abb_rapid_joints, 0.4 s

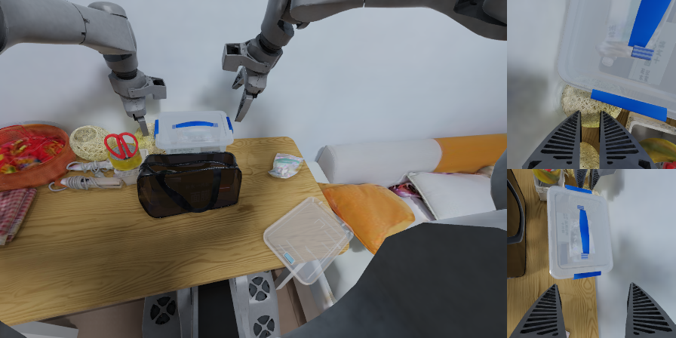R joints 45 -43 -119 -101 45 -43 35, 507 -122 264, 40 19 -90, 91 -4 40, 119. L joints -22 17 117 -50 -38 43 -50, 561 206 122, 24 7 -97, -93 -28 -25, 32. Base. Head -15 49. Camera -115 9 633, 63 -24 -73, -21 -97 13
T_ROB_R: MoveAbsJ [44.9,-42.8,-118.7,-101.2,45.4,-42.7,35.0], vmax, fine, tool0;
T_ROB_R: g_MoveTo 118.9;
T_ROB_L: MoveAbsJ [-22.5,17.1,117.0,-50.0,-37.5,43.4,-50.3], vmax, fine, tool0;
T_ROB_L: g_MoveTo 31.9;
Set_base [0.0,0.0,0.0];
Set_head [-14.9,49.1];

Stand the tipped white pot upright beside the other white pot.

T_ROB_R: g_MoveTo 120.0;
T_ROB_L: MoveAbsJ [-23.1,19.7,117.2,-53.6,-37.6,43.6,-49.3], vmax, fine, tool0;
T_ROB_L: g_MoveTo 33.0;
